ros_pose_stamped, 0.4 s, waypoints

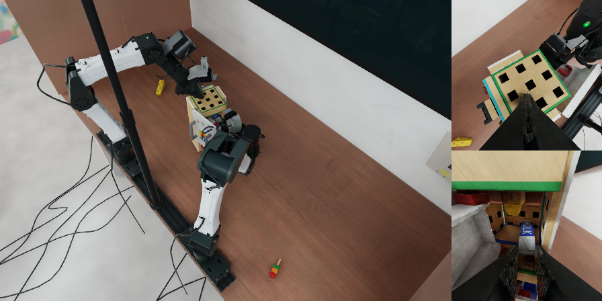R 326 55 167, 6 100 -6, 100 -6 1, 21. L 294 116 286, 41 -40 -82, -70 -71 0, 0. Camera -168 -549 1070, 38 44 -81, 76 -65 0
right_pose: {position: {x: 0.3261, y: 0.0554, z: 0.1669}, orientation: {x: -0.529, y: -0.502, z: -0.502, w: 0.465}}
right_gripper: {position: 0.0215}
left_pose: {position: {x: 0.2942, y: 0.1158, z: 0.2863}, orientation: {x: 0.883, y: -0.362, z: 0.278, w: 0.112}}
left_gripper: {position: 0.0000}

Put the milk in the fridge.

right_pose: {position: {x: 0.3257, y: 0.0534, z: 0.1677}, orientation: {x: -0.532, y: -0.502, z: -0.499, w: 0.465}}
right_gripper: {position: 0.0365}
left_pose: {position: {x: 0.2890, y: 0.1232, z: 0.2580}, orientation: {x: 0.900, y: -0.356, z: 0.229, w: 0.100}}
